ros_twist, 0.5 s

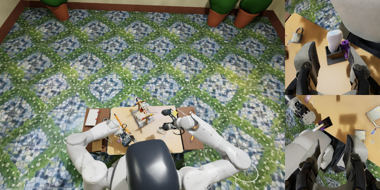R 327 -134 252, 5 59 -81, 36 -76 -54, 42. L 213 70 91, -55 -75 -36, -65 66 -37, 51. Camera 40 28 1324, 46 -1 -89, 3 -100 2

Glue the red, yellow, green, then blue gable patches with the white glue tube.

right_twist: {linear: {x: 0.000, y: 0.000, z: 0.000}, angular: {x: 0.00, y: 0.00, z: 0.00}}
right_gripper: {position: 0.042}
left_twist: {linear: {x: -0.040, y: -0.052, z: -0.029}, angular: {x: -0.01, y: 0.02, z: 0.06}}
left_gripper: {position: 0.048}
